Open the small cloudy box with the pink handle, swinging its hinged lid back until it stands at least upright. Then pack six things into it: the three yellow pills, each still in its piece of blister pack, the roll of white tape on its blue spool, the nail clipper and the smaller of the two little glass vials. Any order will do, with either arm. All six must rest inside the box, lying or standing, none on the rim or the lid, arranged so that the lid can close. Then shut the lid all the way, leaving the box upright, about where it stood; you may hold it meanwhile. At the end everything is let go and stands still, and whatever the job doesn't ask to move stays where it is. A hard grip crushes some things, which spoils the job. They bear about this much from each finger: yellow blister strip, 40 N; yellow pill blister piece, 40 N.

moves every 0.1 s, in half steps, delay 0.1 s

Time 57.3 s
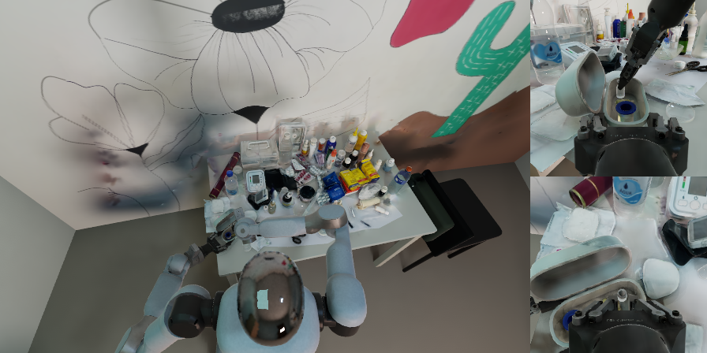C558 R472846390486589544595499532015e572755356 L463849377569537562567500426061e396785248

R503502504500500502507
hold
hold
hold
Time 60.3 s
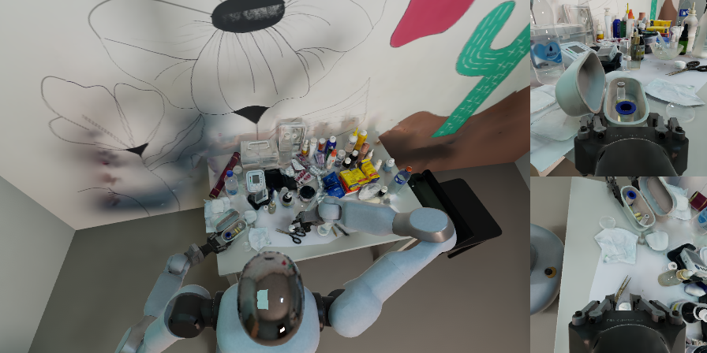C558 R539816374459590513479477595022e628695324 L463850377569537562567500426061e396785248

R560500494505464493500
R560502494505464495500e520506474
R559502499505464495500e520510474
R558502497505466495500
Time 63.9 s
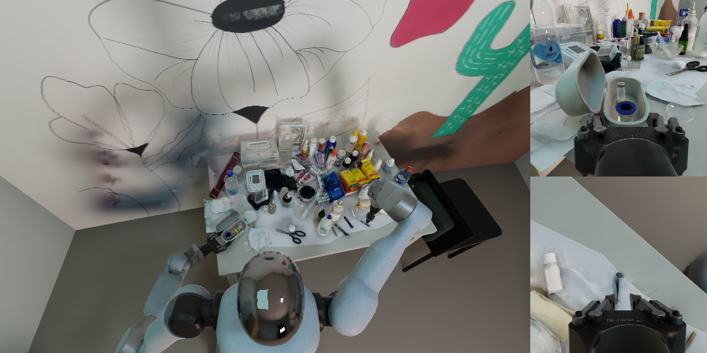C558 R638840394508599492438498421022e614698340 L463850377569537562567500426061e396785248

R509520505e512522498
R503518504e513520496
R500518500
R502516500
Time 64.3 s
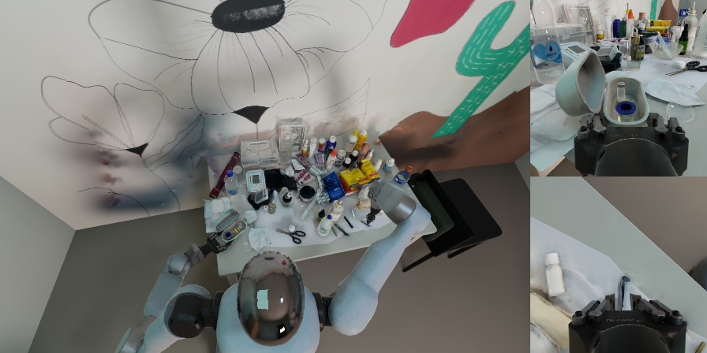C558 R641844395509599492440499420022e615703341 L463850377569537562567500426061e396785248

R502514502
R502514502
R502514502
R500508502
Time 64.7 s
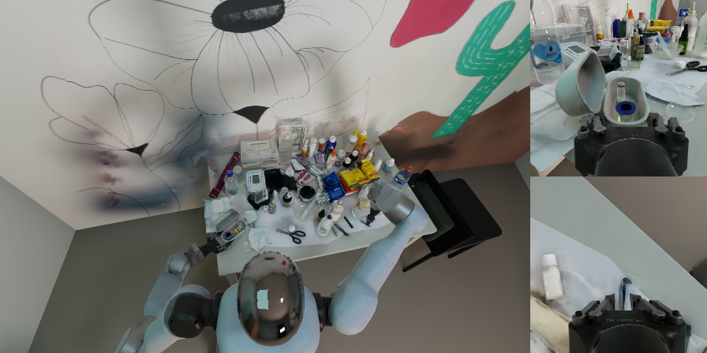C558 R641847395509599492440499420022e615706341 L463850377569537562567500426061e396785248

hold
hold
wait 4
R498506498
R495512497
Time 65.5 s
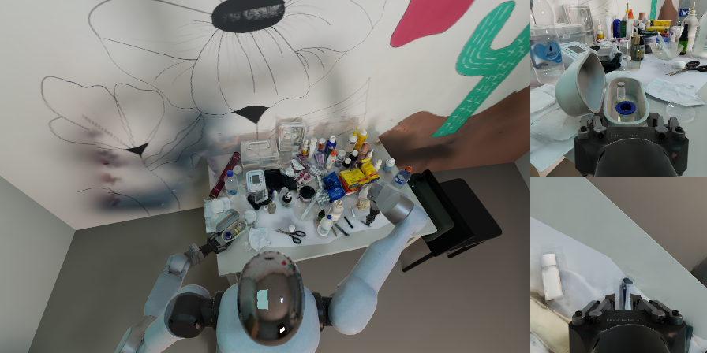C558 R641848395509599492440499420022e615707342 L463850377569537562567500426061e396785248

R495516495
R495512495
R497512496
R498514498
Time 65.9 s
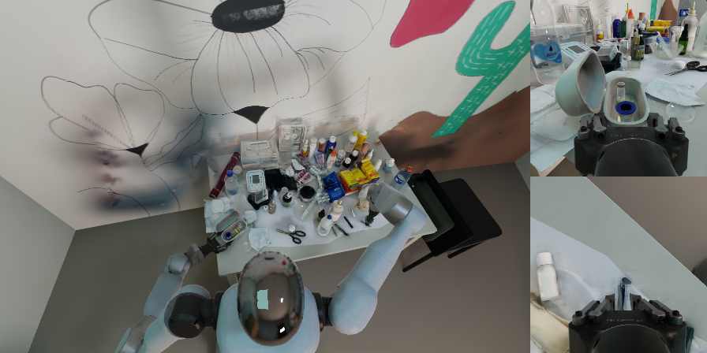C558 R641850395509599492440499420022e615708342 L463850377569537562567500426061e396785248

R500512498
R500510500
R502512502
R500512500
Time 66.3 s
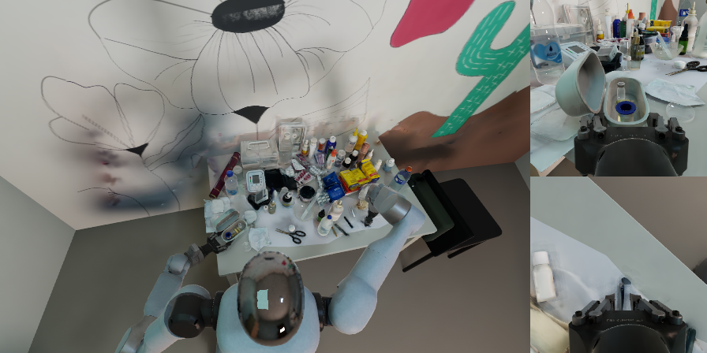C558 R640853395508599492440499420022e615710342 L463850377569537562567500426061e396785248

R502510498500500500478
R500510498500498500479
R497508492498500500487
R497508492498500500495
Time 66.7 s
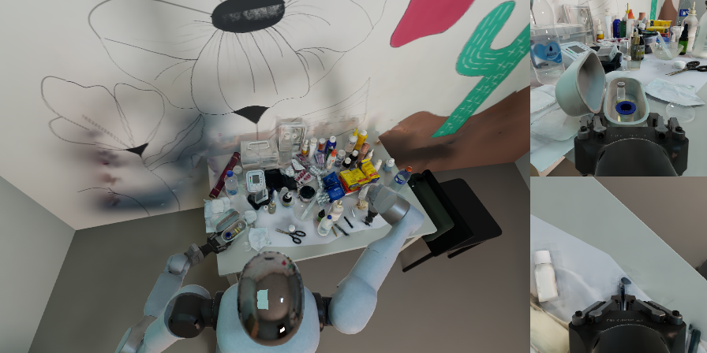C558 R641853396509599493441500420007e615711343 L463850377569537562567500426061e396785248

R497508492498500500495
R497506492498500500495
R500500500
hold
hold
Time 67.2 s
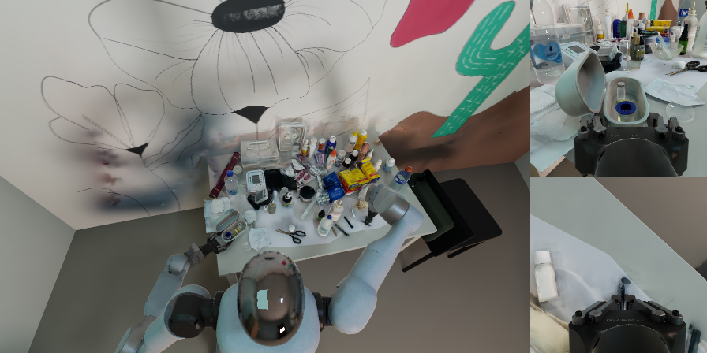C558 R641853396509599492440499420007e614711343 L463850377569537562567500426061e396785248

hold
hold
R498482498
R498464498
R477434496
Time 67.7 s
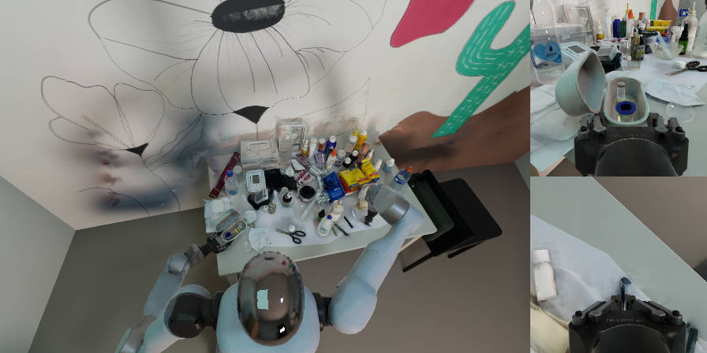C558 R640852396508599492441498420007e614709343 L463850377569537562567500426061e396785248

R458416489
R429412485506510499495
R416418483508518501495
R403424477507526503495
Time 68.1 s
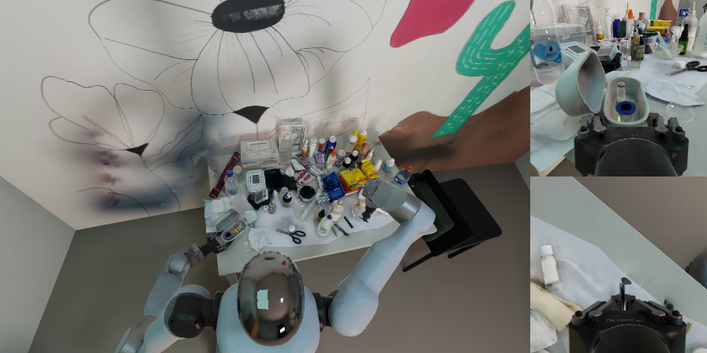C558 R631836394509599494436501423007e614695337 L463850377569537562567500426061e396785248

R403422479507530503495
R406420483505532505495
R413420486505534505495e473430472
R421422490505536505495e458428480
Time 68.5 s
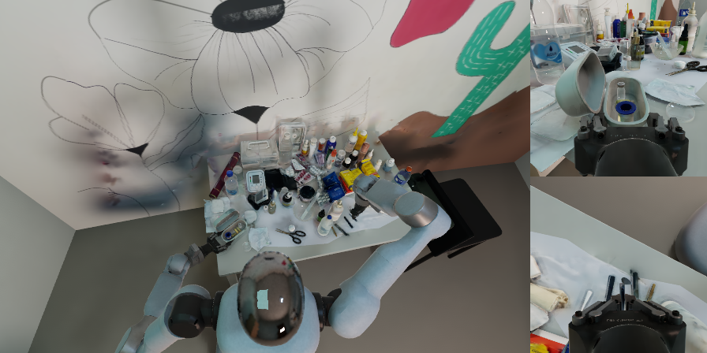C558 R615823390506600495422502438007e616683330 L463850377569537562567500426061e396785248

R433422489502536502495
R437432488501536504495
R432438491501534504495e440442490
R434452494499530504495e417440503
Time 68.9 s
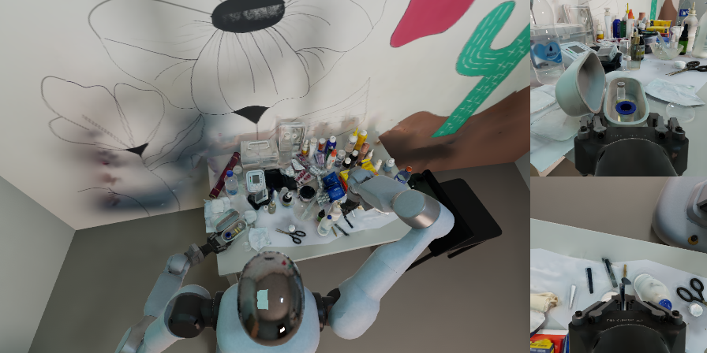C558 R599809388501600496407499462007e609671326 L463850377569537562567500426061e396785248

R442462495498528500495
R444478493498530502495
R438486492498528502495
R438494492498528502495e435480511
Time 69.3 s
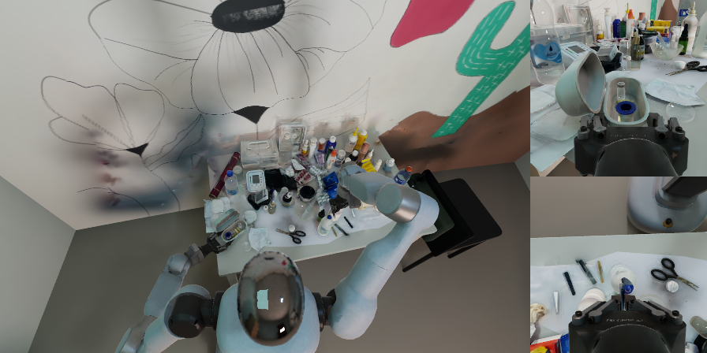C558 R583801386494600495401494488007e593662327 L463850377569537562567500426061e396785248

R438500492496530503495e445486511
R440506492497530505495
R436510494497530505495
R434514491494530503495e486508516
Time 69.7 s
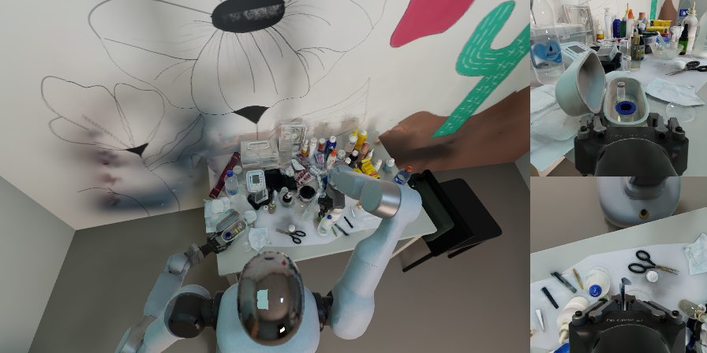C558 R570801386490599496401490508006e584659329 L463850377569537562567500426061e396785248

R438516492492528503495e507516515
R430518491493530509495
R432518495495530507495
R434520492492528503495e507522521
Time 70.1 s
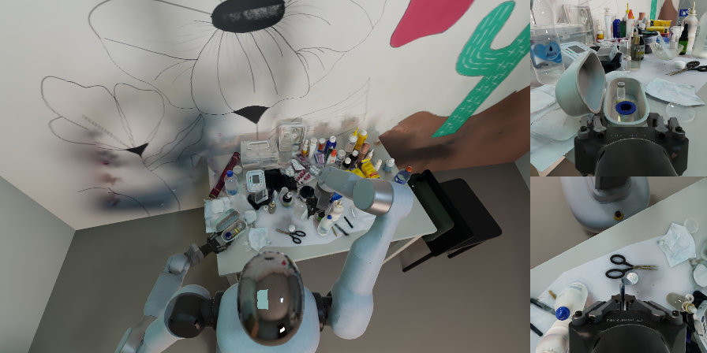C558 R555805384483598495407486534006e580661333 L463850377569537562567500426061e396785248

R434520492490528504495e530532523
R428520493491530508495
R431518497493528505495
R432520495492526503495e520536525
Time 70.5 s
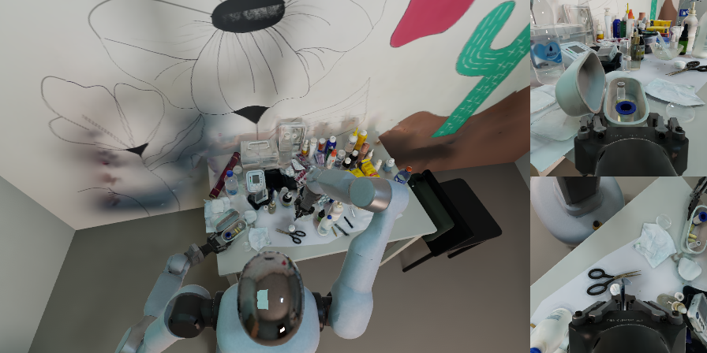C558 R541809383479597493417486554006e581666338 L463850377569537562567500426061e396785248

R433520497492526503495e535546529
R426520496491528508495
R429518497491526506495
R433520497490524504495e507546529
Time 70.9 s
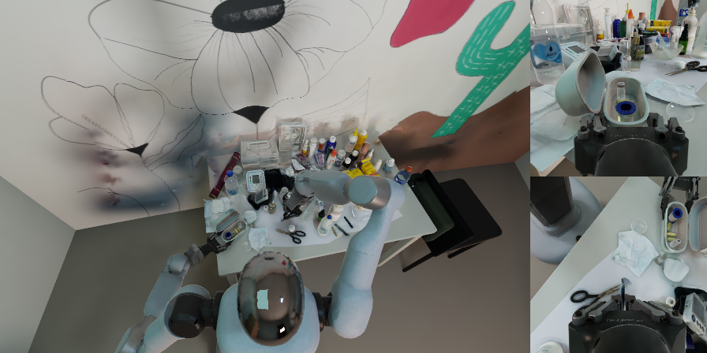C558 R529812383475597492429487569006e583673342 L463850377569537562567500426061e396785248

R431520499490522504495e517554532
R426518496491522506495
R429518499490522504495
R429520499490520502495e495554529
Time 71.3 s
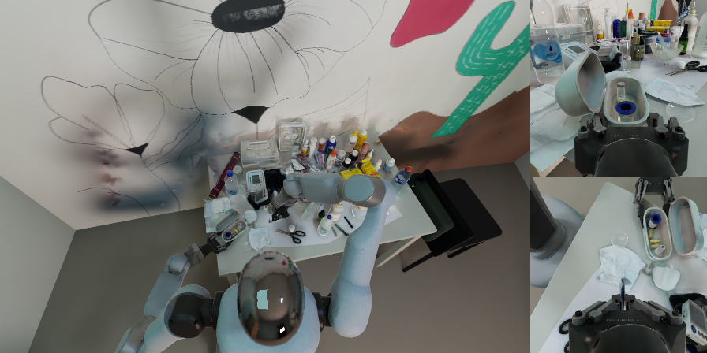C558 R513817382471595490444491582006e582682349 L463850377569537562567500426061e396785248

R431520501492518501495e503564530
R427520498490518504495
R429520499490518504495
R431522499492512501495e480560526
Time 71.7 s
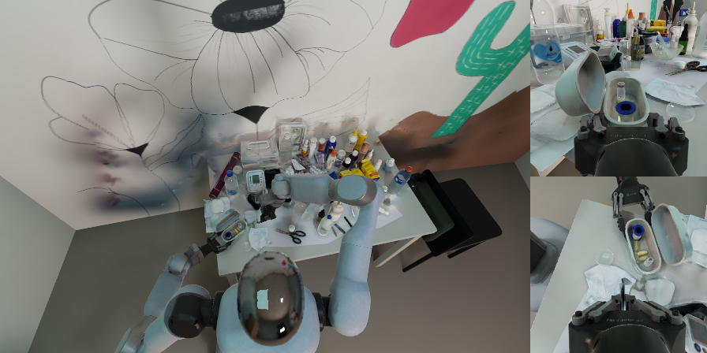C558 R501820382469594489455496589006e580691354 L463850377569537562567500426061e396785248

R431524501496508501495e484568525
R427524500
R429526499
R433530501e468564517
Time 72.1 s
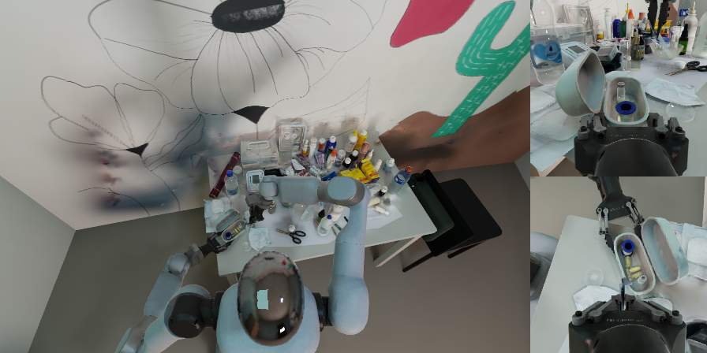C558 R485826382468594487461499592006e574704359 L463850377569537562567500426061e396785248

R437534500e474574516
R459522497
R469520497
R474524502
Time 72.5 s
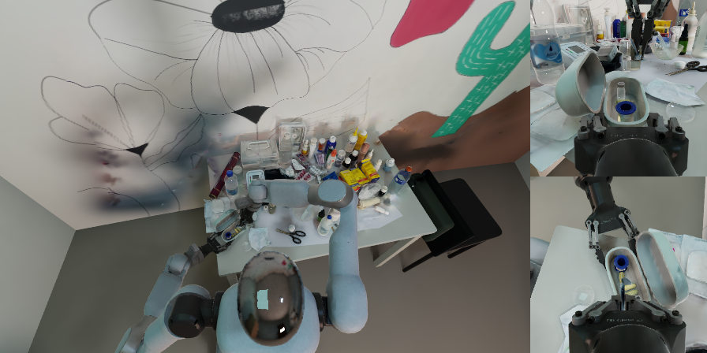C558 R475831381467594487461499592006e568714361 L463850377569537562567500426061e396785248

R469528499e487552504
R480520501e498550502
R486518498
R494518503
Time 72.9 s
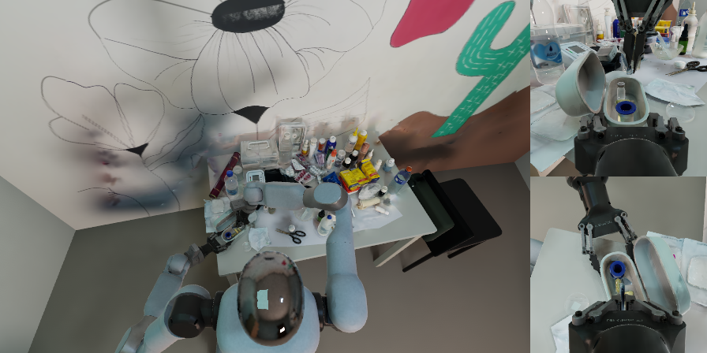C558 R471836381468594487460499592006e566721362 L463850377569537562567500426061e396785248

R496518501
R496516501e502530500
R498516500e506534499
R496514499
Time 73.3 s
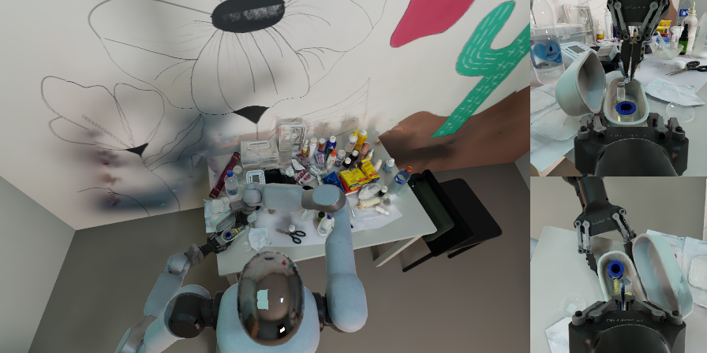C558 R469839381468594488460498592006e565725362 L463850377569537562567500426061e396785248

R496514501
R498508502
hold
Re506512499
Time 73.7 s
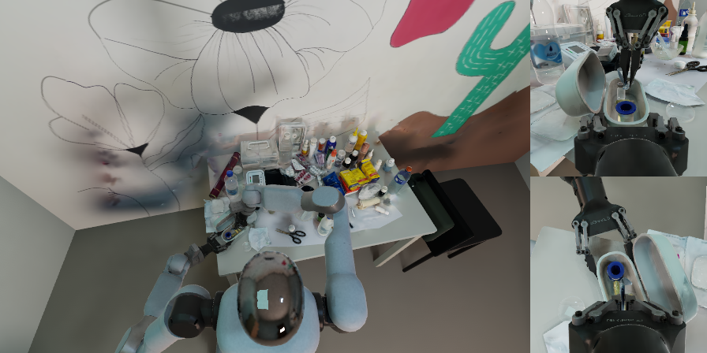C558 R469841381467594487461499592006e565729362 L463850377569537562567500426061e396785248

Re506512499
hold
hold
hold
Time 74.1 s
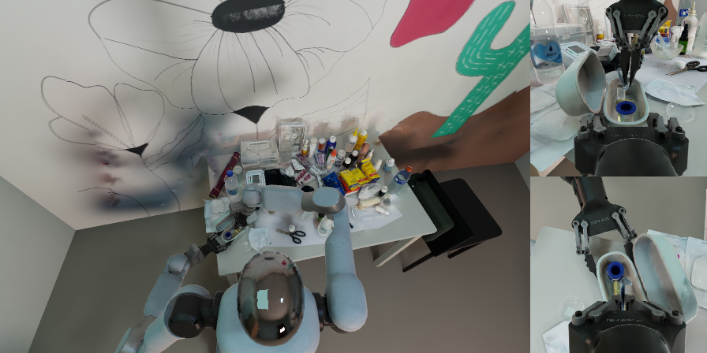C558 R468841381467594487461499592006e565730362 L463850377569537562567500426061e396785248

hold
R503512504
R503522504
R500520500
R500518498e504528497
R498518498e506530497
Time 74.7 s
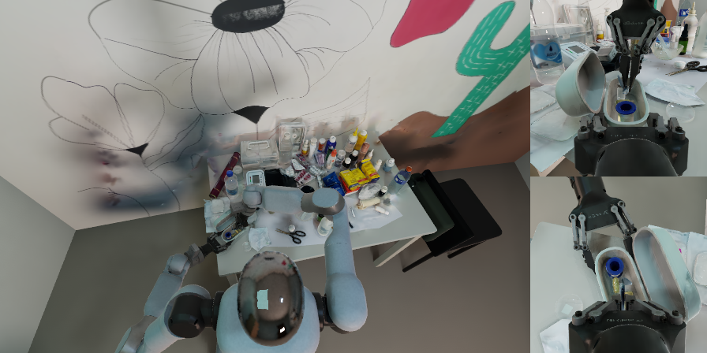C558 R469844382468594488461499592006e565732362 L463850377569537562567500426061e396785248

R497518494
R498512498
R498512500
R498514498
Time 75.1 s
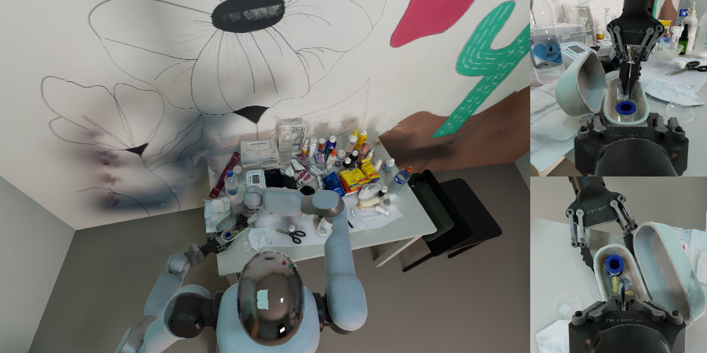C558 R469847382468594488461499592006e566736361 L463850377569537562567500426061e396785248

R497514496e503526495
R498510498500500500514e505524495
R497504496498502502507
hold
